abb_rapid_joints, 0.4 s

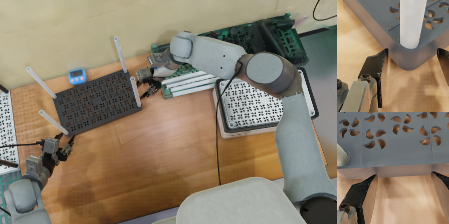R joints -159 -80 82 48 68 2 -49, 568 73 21, -8 59 -80, 99 13 0, 49. L joints 80 -53 -47 -93 -14 21 46, 467 371 17, 70 -40 -59, -50 -87 0, 43. Camera 91 83 1208, 30 -8 -95, -25 -97 0
T_ROB_R: MoveAbsJ [-159.0,-80.3,81.7,47.8,68.2,2.3,-49.0], vmax, fine, tool0;
T_ROB_R: g_MoveTo 49.0;
T_ROB_L: MoveAbsJ [79.8,-53.1,-46.7,-92.8,-14.1,21.3,45.5], vmax, fine, tool0;
T_ROB_L: g_MoveTo 43.4;

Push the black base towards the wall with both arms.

T_ROB_R: MoveAbsJ [-159.5,-80.8,81.9,45.9,68.3,3.2,-50.3], vmax, fine, tool0;
T_ROB_R: g_MoveTo 48.9;
T_ROB_L: MoveAbsJ [78.3,-52.7,-45.9,-91.4,-14.2,20.6,46.4], vmax, fine, tool0;
T_ROB_L: g_MoveTo 55.4;
